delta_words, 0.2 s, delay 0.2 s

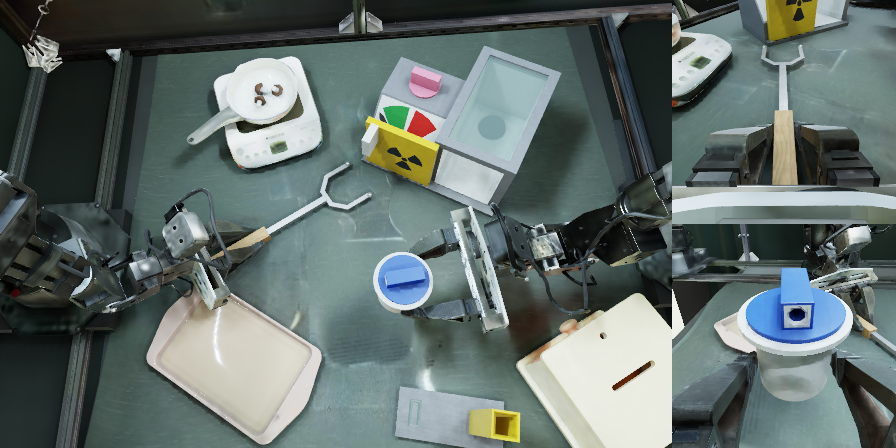R 44 615 150, -98 9 -20, -20 1 98, 53. L -174 718 255, 77 43 47, 51 2 -86, 18. Camera 732, -6 93 36, 100 7 0

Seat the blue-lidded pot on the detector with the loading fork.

R right 0 close 12 L right 2 up 44 near 6 cw 1 tipright 2 close 14
